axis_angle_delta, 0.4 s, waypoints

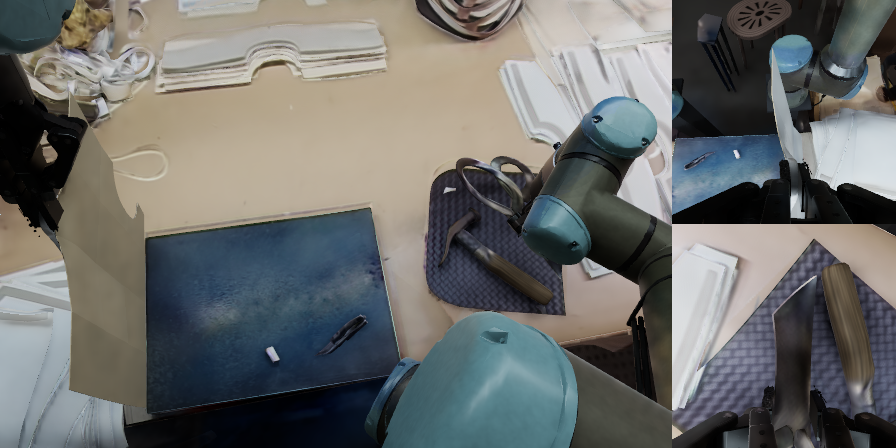R 365 -397 72, 0 0 -100, -42 91 0, 31. L 334 203 466, -44 3 -90, 8 100 0, 9. Camera 114 -23 899, 35 -6 -94, -18 -98 0

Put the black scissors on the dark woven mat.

right position: -1.6 -1.9 -0.1; rotation: 0.01 0.00 -1.00 6.8; gripper: 0.0
left rotation: 0.32 0.67 0.67 0.1; gripper: 0.0
